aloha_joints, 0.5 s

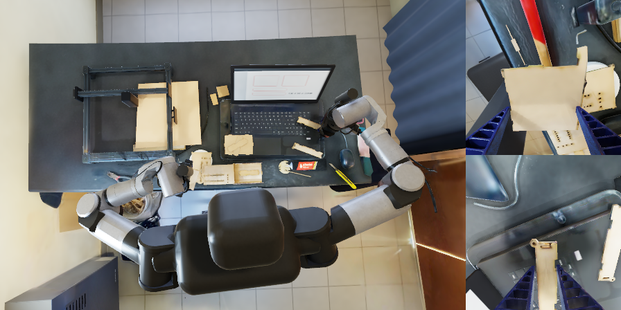R joints -48 -87 54 -92 -93 67 46, 352 -411 90, 1 0 -100, -88 48 -1, 28. L joints -37 59 -40 -142 66 102 -54, 205 172 98, 0 0 -100, 91 -41 0, 82. Camera 175 -14 1234, 9 -1 -100, -13 -99 0
[-0.638, 1.028, -0.701, -2.482, 1.147, 1.780, -0.949, 0.79, -0.835, -1.525, 0.941, -1.614, -1.622, 1.171, 0.808, 0.27]

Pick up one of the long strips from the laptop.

[-0.840, 0.810, -0.901, -2.409, 1.103, 1.831, -1.328, 0.40, -0.835, -1.525, 0.941, -1.614, -1.622, 1.171, 0.808, 0.00]
